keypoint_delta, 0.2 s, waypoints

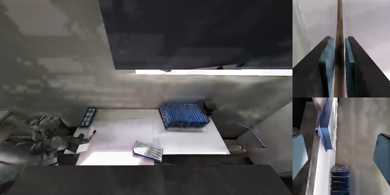R 154 723 119, -69 1 72, 0 -100 1, 70. L -422 702 278, 15 87 46, 95 0 -32, 10. Base. Camera 775, 0 70 71, 100 1 0

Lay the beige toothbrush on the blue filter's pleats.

R500500500500505500500496500 L540494510512498494533499495 B500500500
